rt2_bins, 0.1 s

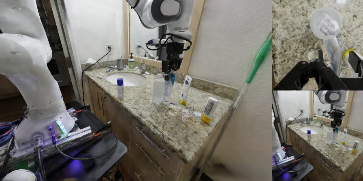R 468 -299 155, 0 -1 -100, 99 -12 0, 50. Camera -23 -515 330, 66 60 -45, 68 -73 2

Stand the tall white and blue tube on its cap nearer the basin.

0 128 128 128 128 128 128 225
